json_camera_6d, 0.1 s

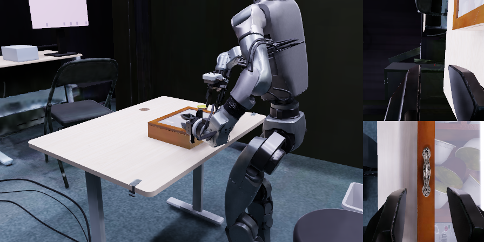R 112 -57 1227, -30 95 -9, -80 -20 57, 34. L 5 -2 1062, -53 -25 81, 4 95 32, 22. Camera 470, 0 -94 -33
{"right": {"position": [0.112, -0.057, 1.227], "rotation": [-0.524, -0.237, -0.818, -0.799, -0.197, 0.569], "gripper": 0.034}, "left": {"position": [0.005, -0.002, 1.062], "rotation": [0.844, -0.199, 0.498, 0.037, 0.948, 0.317], "gripper": 0.022}}

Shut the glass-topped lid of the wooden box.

{"right": {"position": [0.112, -0.055, 1.228], "rotation": [-0.524, -0.236, -0.818, -0.799, -0.198, 0.568], "gripper": 0.033}, "left": {"position": [0.005, -0.002, 1.062], "rotation": [0.843, -0.201, 0.499, 0.037, 0.947, 0.318], "gripper": 0.022}}
